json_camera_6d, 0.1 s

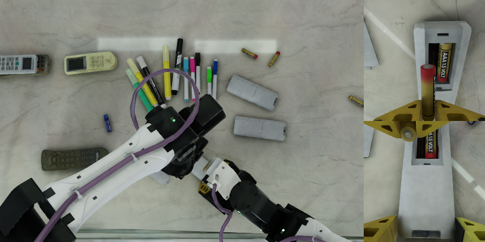R 68 128 822, -57 -33 75, 63 -76 15, 44. L 9 88 790, 13 31 94, 64 -75 16, 9. Camera 847, -1 -20 -98
{"right": {"position": [0.068, 0.128, 0.822], "rotation": [-0.523, -0.562, -0.640, 0.635, -0.759, 0.147], "gripper": 0.044}, "left": {"position": [0.009, 0.088, 0.790], "rotation": [-0.758, -0.579, 0.300, 0.638, -0.753, 0.160], "gripper": 0.009}}

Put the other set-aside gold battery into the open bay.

{"right": {"position": [0.068, 0.128, 0.823], "rotation": [-0.522, -0.563, -0.641, 0.635, -0.758, 0.149], "gripper": 0.034}, "left": {"position": [0.012, 0.086, 0.798], "rotation": [-0.757, -0.581, 0.300, 0.640, -0.753, 0.155], "gripper": 0.003}}
